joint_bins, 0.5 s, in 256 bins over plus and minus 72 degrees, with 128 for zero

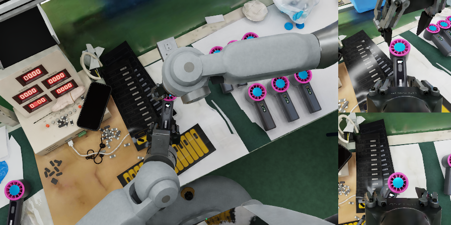R joints 8 62 -58 108 153 -13 86, 428 -33 152, 21 0 -98, 1 -100 0, 75. L joints 55 -51 29 -127 -73 40 -61, 370 5 90, 59 -31 -74, -46 -89 0, 34. Camera 173 73 1010, 22 -9 -97, -37 -93 0

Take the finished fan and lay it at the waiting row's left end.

130 128 125 128 129 129 126 188 128 128 128 128 128 128 128 52
